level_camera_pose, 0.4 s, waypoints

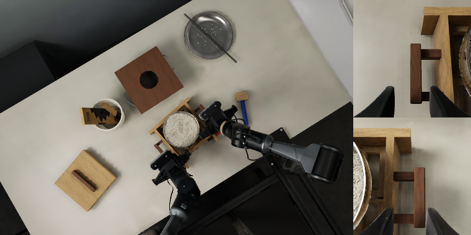R 126 1225 125, -35 86 36, 77 4 64, 27. L -38 1230 -28, -37 82 43, 75 -1 66, 30. Camera 1331, 0 100 10, 100 0 0
R532806281465586536577504564027 L491808243463582543575499566030

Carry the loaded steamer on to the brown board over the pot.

R533807282465585539575500566028 L491807244463583542575500566030
